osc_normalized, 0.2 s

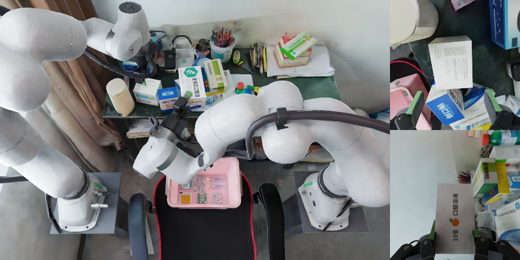R 314 53 188, 88 -47 1, 0 -3 -100, 49. L 443 227 158, -1 0 -100, 96 -29 -1, 90. Camera -264 27 1083, 44 0 -90, 0 -100 -1

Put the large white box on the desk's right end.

[0.000, 0.000, 0.000, 0.000, 0.000, 0.000, 0.80, -0.009, 0.033, -0.008, 0.001, 0.005, 0.062, -1.00]
